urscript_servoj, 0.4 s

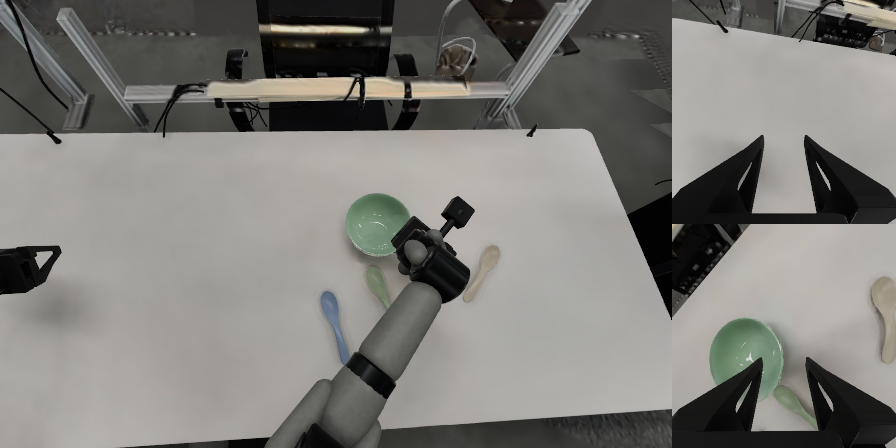R joints -7 -6 40 -90 6 63 0, 551 -405 115, 53 -15 -83, -60 -76 -25, 53. L joints 16 19 18 -125 21 66 -12, 517 299 165, 67 -12 -73, 1 -99 17, 49. Torso joints 720. Base. Camera 309 -204 772, 39 -5 -92, -3 -100 4
servoj([-0.1246, -0.1016, 0.7036, -1.5677, 0.1022, 1.1075, -0.0075]) # right
rq_move(104) # right
servoj([0.2741, 0.3390, 0.3169, -2.1814, 0.3663, 1.1604, -0.2082]) # left
rq_move(116) # left
set_torso([0.720])
set_base([0.000, 0.000, 0.0000])

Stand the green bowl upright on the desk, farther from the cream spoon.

servoj([-0.1445, -0.1015, 0.7036, -1.4538, 0.1022, 1.0218, -0.0076]) # right
rq_move(115) # right
rq_move(115) # left
